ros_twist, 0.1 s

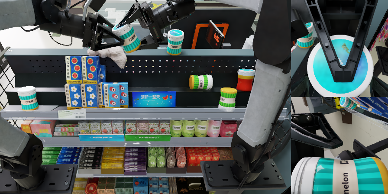R 278 29 271, -20 89 -42, -7 -44 -90, 71. L 276 54 273, 9 -95 -31, -98 -14 17, 70. Camera -244 -3 551, 71 -3 -70, -3 -100 1

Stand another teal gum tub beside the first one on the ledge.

right_twist: {linear: {x: 0.000, y: 0.000, z: 0.000}, angular: {x: 0.00, y: 0.00, z: 0.00}}
right_gripper: {position: 0.060}
left_twist: {linear: {x: 0.004, y: -0.030, z: -0.009}, angular: {x: 0.02, y: -0.01, z: 0.01}}
left_gripper: {position: 0.071}
